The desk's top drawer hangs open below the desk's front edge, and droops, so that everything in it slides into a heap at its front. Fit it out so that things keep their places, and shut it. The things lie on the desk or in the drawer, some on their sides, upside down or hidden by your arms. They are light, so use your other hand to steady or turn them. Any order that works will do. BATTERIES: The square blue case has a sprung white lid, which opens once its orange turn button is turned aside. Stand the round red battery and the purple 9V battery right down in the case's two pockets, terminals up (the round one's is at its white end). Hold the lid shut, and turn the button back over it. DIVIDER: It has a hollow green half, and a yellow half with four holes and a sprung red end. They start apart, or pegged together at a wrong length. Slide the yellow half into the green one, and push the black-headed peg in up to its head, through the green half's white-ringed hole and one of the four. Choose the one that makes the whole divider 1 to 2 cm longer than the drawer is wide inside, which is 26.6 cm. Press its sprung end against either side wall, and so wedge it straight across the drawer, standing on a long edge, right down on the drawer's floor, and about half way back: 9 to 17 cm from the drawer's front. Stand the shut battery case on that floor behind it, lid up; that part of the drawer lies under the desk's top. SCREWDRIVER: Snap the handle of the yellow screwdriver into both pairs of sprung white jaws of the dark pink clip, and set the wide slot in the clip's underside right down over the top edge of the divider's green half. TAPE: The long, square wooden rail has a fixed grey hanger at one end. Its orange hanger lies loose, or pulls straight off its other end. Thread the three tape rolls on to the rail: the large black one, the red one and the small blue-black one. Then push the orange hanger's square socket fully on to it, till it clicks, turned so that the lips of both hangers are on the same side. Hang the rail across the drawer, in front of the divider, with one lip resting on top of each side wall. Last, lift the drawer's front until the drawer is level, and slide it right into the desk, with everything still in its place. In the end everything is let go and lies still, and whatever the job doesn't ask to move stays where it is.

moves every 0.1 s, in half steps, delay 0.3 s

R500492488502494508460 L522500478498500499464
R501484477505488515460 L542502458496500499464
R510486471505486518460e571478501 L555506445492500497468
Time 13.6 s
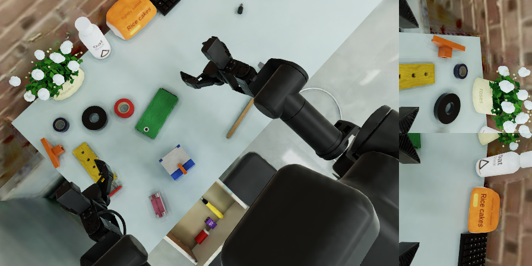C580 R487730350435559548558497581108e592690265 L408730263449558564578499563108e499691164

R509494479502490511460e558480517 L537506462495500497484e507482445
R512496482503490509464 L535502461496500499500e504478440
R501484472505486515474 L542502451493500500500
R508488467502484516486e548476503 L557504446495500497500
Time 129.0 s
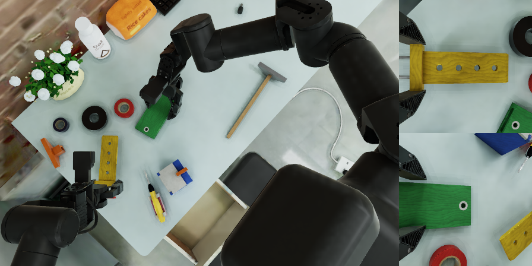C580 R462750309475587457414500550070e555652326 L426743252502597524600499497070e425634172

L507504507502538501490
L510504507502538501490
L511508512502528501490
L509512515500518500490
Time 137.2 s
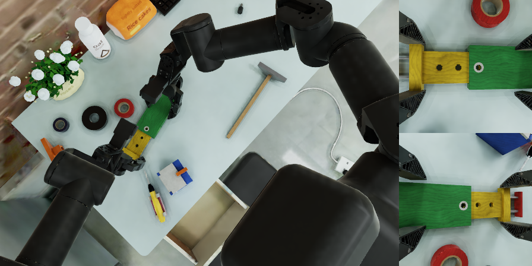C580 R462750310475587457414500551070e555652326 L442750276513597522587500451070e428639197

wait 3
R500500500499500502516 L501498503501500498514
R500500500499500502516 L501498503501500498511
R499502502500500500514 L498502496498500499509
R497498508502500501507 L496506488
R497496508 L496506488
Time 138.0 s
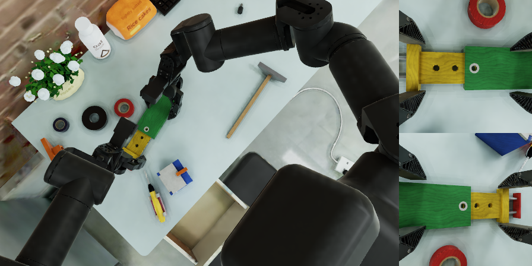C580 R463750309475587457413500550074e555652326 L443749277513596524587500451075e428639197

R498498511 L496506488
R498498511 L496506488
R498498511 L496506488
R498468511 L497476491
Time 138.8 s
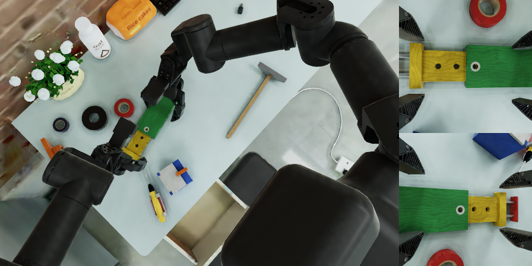C580 R464747308476586456413501549085e557651327 L443747276514597522587499451081e427637196

R533482562509504497470 L508462503507500483460
R541490565511502495483 L513466506509500479460
R544490572512502496491 L511468505510500478463e499506466
R526492548508502498500 L503482502506500487481
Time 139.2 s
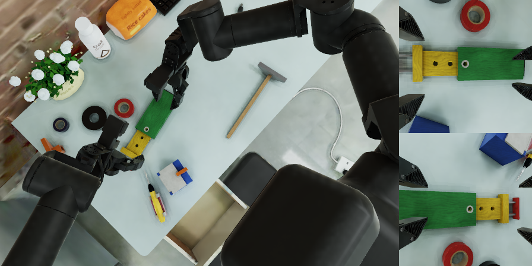C580 R469740316477588459414501550043e563645331 L445735277523593527586493450077e425632190

R526492548507502497500 L506484502506500487493
R536490557509502497500 L515478503509500479500
R545490573512504496500e534492506 L509472504510498478500
R527492546507502497500e522498503 L504486501504498486500
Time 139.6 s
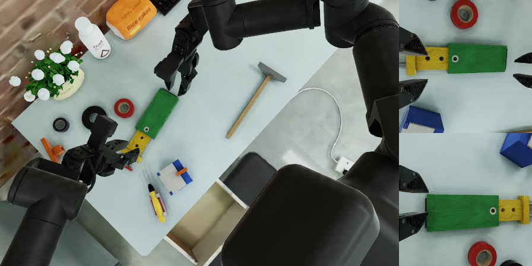C580 R476739325480591464414501551030e568643333 L447729278535588532584485449038e424632185

R524492544506502499500 L506484502504500486500
R535490559509502497500 L515476503509502479500
R547490574511504495500 L512474503510500478500
R527490549508504498500 L504488501504498486500
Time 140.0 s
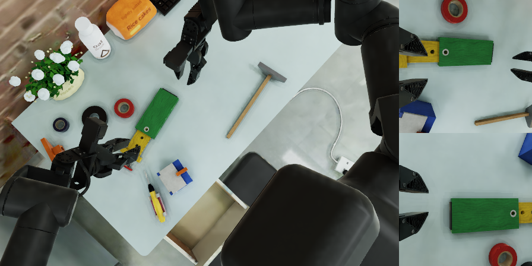C580 R484738334482593469414501551030e573641334 L450724279546581536582477447037e424633182

R527492549509504497500 L506486502504498486500
R536490557509502497500 L512476503508500481500
R546488571511502495500 L511472502510500478500
R529492550508502496500 L506484502504500486500
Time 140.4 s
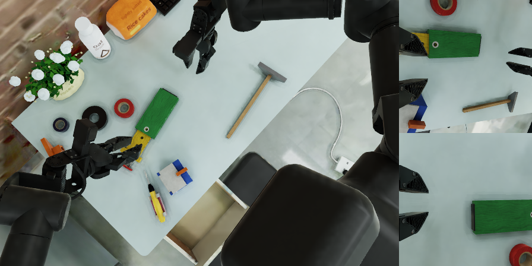C580 R491737344485595473415501552030e576639334 L452720280556573540578470445037e425634179

R526492548508502498500 L506486502504500486500
R536490557509502497500 L512476503509500479500
R548488572511504495500 L512474503510500478500
R529490550507504497500 L506488499504500486500
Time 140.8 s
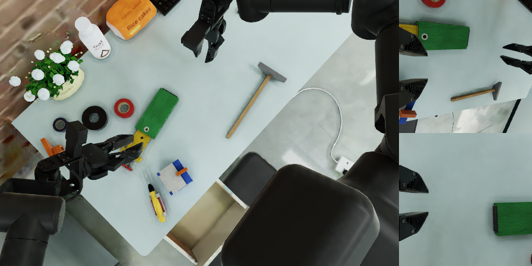C580 R498736352488597478415501553030e579637335 L454714281565563543574463443037e425635178

R530492549508504498500e514502497 L506486502504500486500
R538490559509502497500e516502498 L512476503509500479500
R548490570511504495500 L514474504510500478500
R529490548507504497500 L509488501504500486500
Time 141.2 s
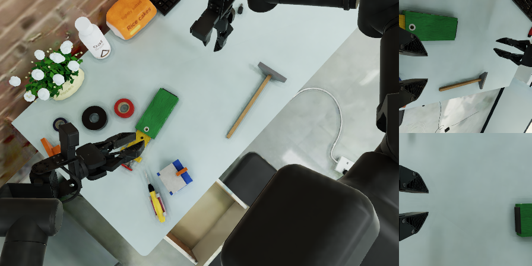C580 R505735362490598483416501554030e582636335 L456710281572552546568457441037e426637177

R529490548507502497500 L508486503504500486500
R536488557509502497500 L512474503509500479500
R548488570512504496500 L514474504510500478500e510528499
R531490547507502497500 L509488501504500486500
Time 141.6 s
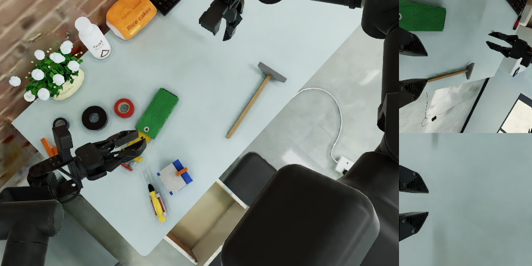C580 R512735371493599487416501554030e584636335 L458705282578539548562452438037e426640177

R530490549507502497500 L509484504504500486500
R535490556509502497500 L511476505508500481500
R538490559511504495500 L512478503508500481500
R531490547509502497500 L509488501505500484500
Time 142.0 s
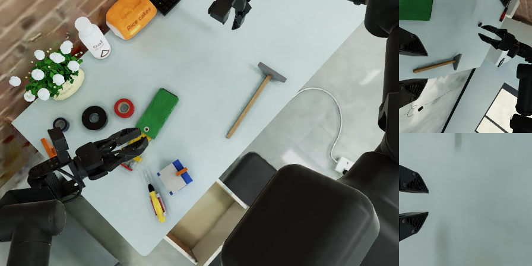C580 R519734380496600492416501555030e585635335 L461700283583527550556449435037e428643177

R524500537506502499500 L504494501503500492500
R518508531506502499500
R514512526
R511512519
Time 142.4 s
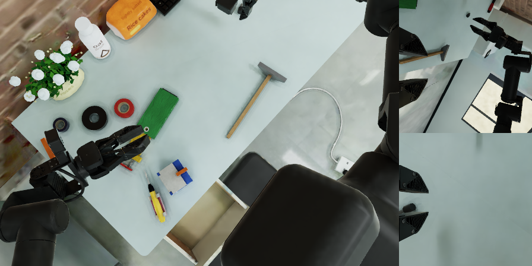C580 R526733388498600497417501555030e584635335 L463695284585515550550446432037e428646178

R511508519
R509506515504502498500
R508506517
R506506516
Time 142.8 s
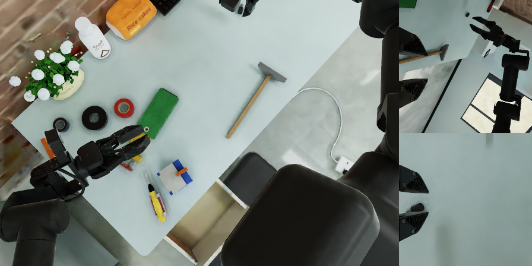C580 R528736392499600498417500556030e582636335 L463695284585514551550446432037e429646178

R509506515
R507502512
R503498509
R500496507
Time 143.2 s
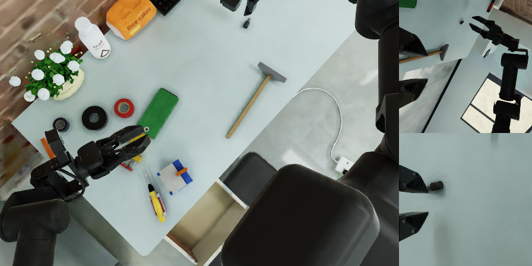C580 R530738394500600499417500556030e581637335 L463696284585514551549446432037e429646178

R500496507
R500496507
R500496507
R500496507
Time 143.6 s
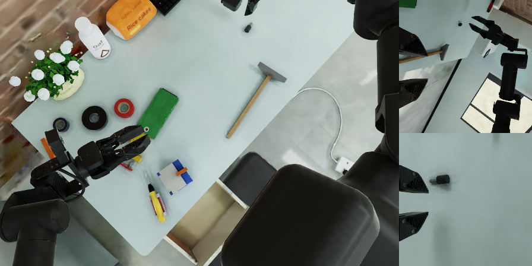C580 R530738395500600499417501556030e580637335 L463696284585514551549446432037e429646178

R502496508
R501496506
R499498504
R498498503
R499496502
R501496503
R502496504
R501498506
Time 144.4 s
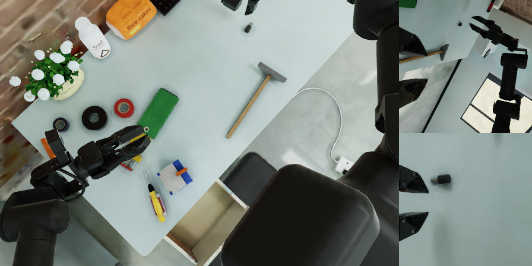C580 R530738395500600499417500556030e580637335 L463696284585514551549446432037e429646178

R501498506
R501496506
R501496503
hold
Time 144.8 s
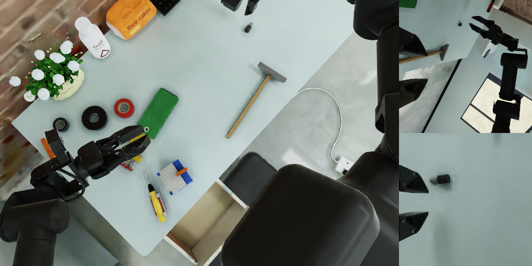C580 R530738395500600499417500556030e580637335 L463696284585514551549446432037e429646178

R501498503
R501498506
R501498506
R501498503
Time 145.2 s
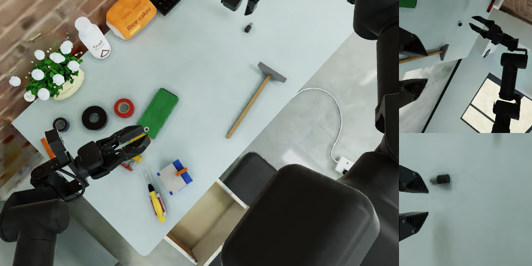C580 R530738395500600499417500556030e580637335 L463696284585514551549446432037e429646178

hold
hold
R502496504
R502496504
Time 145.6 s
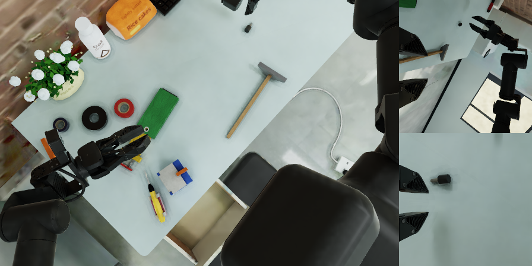C580 R530738395500600499417500556030e580637335 L463696284585514551549446432037e429646178

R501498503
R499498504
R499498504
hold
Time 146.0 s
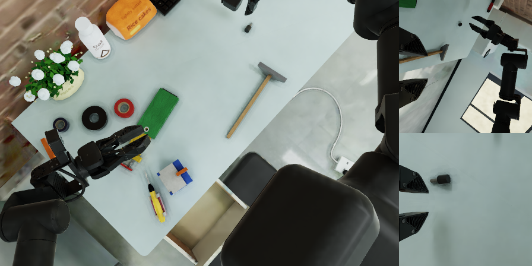C580 R530738395500600499417500556030e580637335 L463696284585514551549446432037e429646178

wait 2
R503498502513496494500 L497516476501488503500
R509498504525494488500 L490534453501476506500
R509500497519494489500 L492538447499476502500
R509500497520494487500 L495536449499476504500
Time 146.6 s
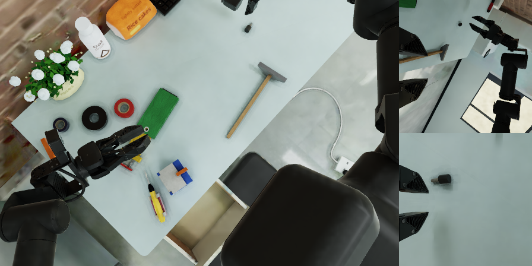C580 R531738396501600502417500556030e581637335 L463696283584515552551446433037e429646176

R514498500527494484500 L489538445501472510500
R507500493519494489500 L490534453500480507500
R509502489520494487500 L488534461499480509500
R519500493530494484500 L475536462500472519500
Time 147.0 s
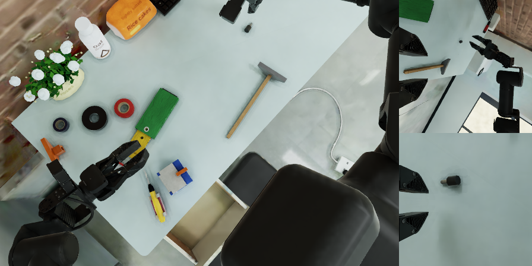C580 R533738397510598520415499553030e586635335 L459703274572518567565450444037e431645161

R516504479532494480500 L471540457498472525500
R519504474532496480500 L477532466497478527500
R511506462532498480500 L479524474497482529500
R510506452530502479500 L480520475496482531500
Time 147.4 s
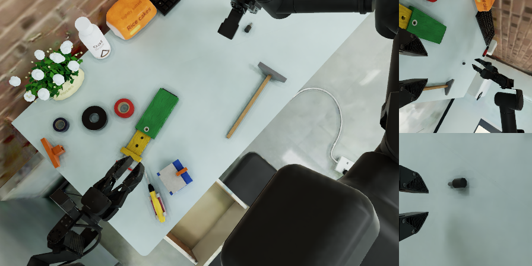C580 R535737397519590539413497549030e588636334 L454710266556525579580458457037e434642149

R502518449520504484500 L489514481497486527500
R499526458512504489500 L497508486498492518500
R501522469508504491500 L498504492498494513500
R502516475507502493500 L497504493500496512500
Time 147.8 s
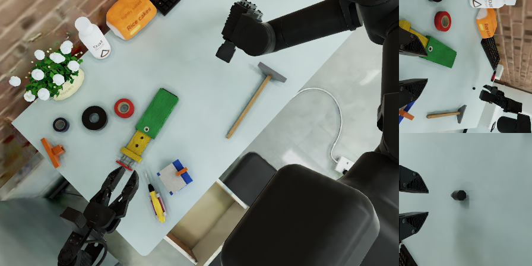C580 R538736391531575559413498549030e585641333 L449715261537538585593476471037e437638141

R502512482506502494500 L497504493499496509500
R503512485505502496500 L496504495500496507500
R501506491 L497506493500496512500
R503504495 L495508489499494516500
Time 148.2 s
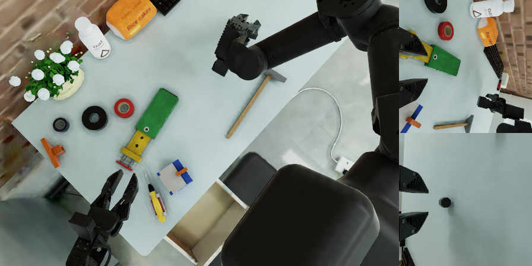C580 R537740385537569563414499551030e579646332 L448716259529542586596486475037e438636138

L495508489498492518500
L495508489497494515500
L502504494497498508500
hold
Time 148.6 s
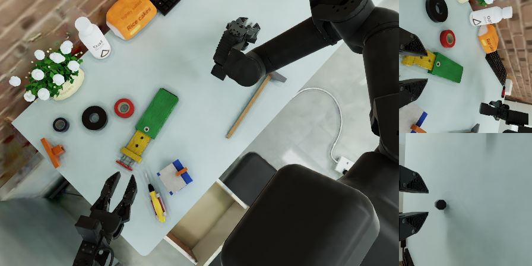C580 R537741384538567564414499551030e577647331 L446717258520545587598495479037e439635137

hold
hold
hold
R502512501
